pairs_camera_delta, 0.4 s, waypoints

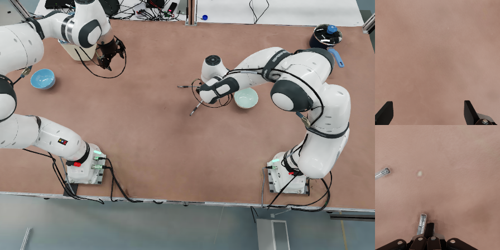R 107 -153 1268, 0 38 92, 91 39 -16, 0. L -356 -306 1070, 0 38 93, 58 -76 31, 89. Camera 1133, 0 -38 -93

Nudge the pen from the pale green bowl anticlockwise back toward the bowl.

R: position x=-54 y=-29 z=+16 rotation rx=+0.5 ry=-2.2 rz=-6.5 grip=-1 | L: position x=+0 y=+0 z=+0 rotation rx=-0.2 ry=-0.2 rz=-0.3
